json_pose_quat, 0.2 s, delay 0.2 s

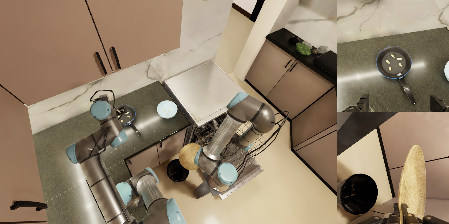R 266 -301 579, -24 67 -70, -2 72 70, 5. L 388 287 1133, 47 5 -88, 14 -99 2, 88. Camera -149 75 1960, 52 -10 -85, -18 -98 0
{"right": {"position": [0.266, -0.301, 0.579], "rotation": [0.110, 0.055, -0.920, -0.371], "gripper": 0.005}, "left": {"position": [0.388, 0.287, 1.133], "rotation": [0.008, -0.968, -0.068, -0.242], "gripper": 0.088}}

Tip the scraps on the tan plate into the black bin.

{"right": {"position": [0.307, -0.357, 0.735], "rotation": [-0.039, 0.026, -0.846, -0.532], "gripper": 0.000}}
